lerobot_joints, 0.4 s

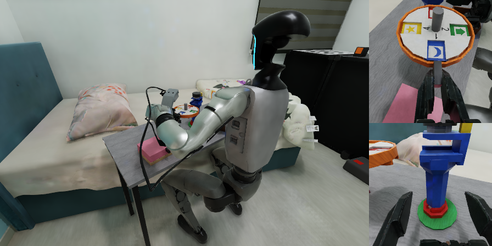R joints -38 -67 83 -22 45 -26 -43, 299 -59 188, 90 43 -4, 43 -90 0, 75. L joints -4 55 8 -17 -36 30 -63, 257 153 235, 36 -78 -52, -90 -43 3, 10. Camera -272 501 563, 70 -51 -49, -59 -81 0
{"right_j1.pos": -38.1, "right_j2.pos": -66.5, "right_j3.pos": 82.5, "right_j4.pos": -22.2, "right_j5.pos": 45.1, "right_j6.pos": -25.8, "right_j7.pos": -43.4, "right_grip.pos": 95, "left_j1.pos": -4.4, "left_j2.pos": 54.8, "left_j3.pos": 8.2, "left_j4.pos": -16.6, "left_j5.pos": -36.2, "left_j6.pos": 29.6, "left_j7.pos": -62.7, "left_grip.pos": 13}

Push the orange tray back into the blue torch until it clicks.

{"right_j1.pos": -40.4, "right_j2.pos": -62.6, "right_j3.pos": 82.0, "right_j4.pos": -17.4, "right_j5.pos": 47.1, "right_j6.pos": -24.8, "right_j7.pos": -41.6, "right_grip.pos": 96, "left_j1.pos": -4.5, "left_j2.pos": 55.2, "left_j3.pos": 9.8, "left_j4.pos": -17.2, "left_j5.pos": -36.9, "left_j6.pos": 29.7, "left_j7.pos": -62.3, "left_grip.pos": 0}
